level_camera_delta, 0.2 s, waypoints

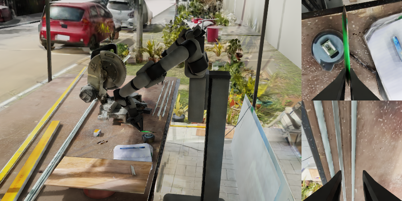R 75 724 2387, 1 99 14, -99 -1 14, 29. L -57 769 1624, 40 90 -16, -33 -2 -94, 6. Camera 853, 0 34 94, 100 0 0

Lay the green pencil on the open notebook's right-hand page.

R500500500500500500501 L494500490502496500494
